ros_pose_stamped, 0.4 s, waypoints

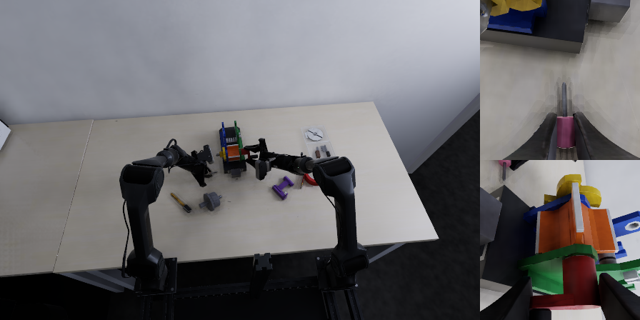R 451 -17 72, 48 81 -33, 49 7 87, 51. L 398 149 16, 15 -47 -87, -96 -28 -2, 14. Camera -173 20 1005, 54 0 -84, -2 -100 -1
right_pose: {position: {x: 0.4505, y: -0.0175, z: 0.0715}, orientation: {x: 0.366, y: 0.730, z: 0.576, w: 0.038}}
right_gripper: {position: 0.0507}
left_pose: {position: {x: 0.3975, y: 0.1490, z: 0.0160}, orientation: {x: 0.774, y: -0.581, z: 0.207, w: 0.145}}
left_gripper: {position: 0.0138}

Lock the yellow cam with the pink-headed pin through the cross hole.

right_gripper: {position: 0.0098}
left_pose: {position: {x: 0.3960, y: 0.1484, z: 0.0447}, orientation: {x: 0.787, y: -0.559, z: 0.208, w: 0.156}}
left_gripper: {position: 0.0000}
